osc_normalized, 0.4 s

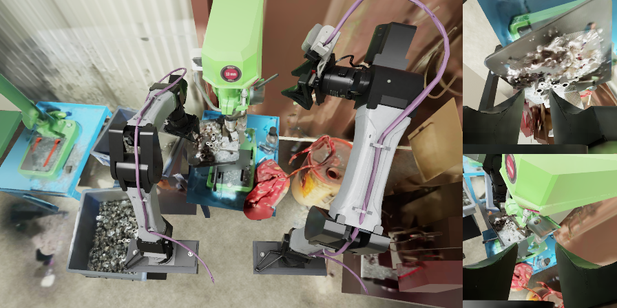R 330 -147 422, 54 79 -30, 84 -46 30, 52. L 400 130 75, 10 -4 -99, 94 -33 11, 34. Camera -82 -18 831, 48 1 -88, 2 -100 0

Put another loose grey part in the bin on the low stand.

[0.000, 0.000, 0.000, 0.000, 0.000, 0.000, -0.20, 0.045, -0.061, 0.000, -0.007, -0.003, -0.013, 0.20]
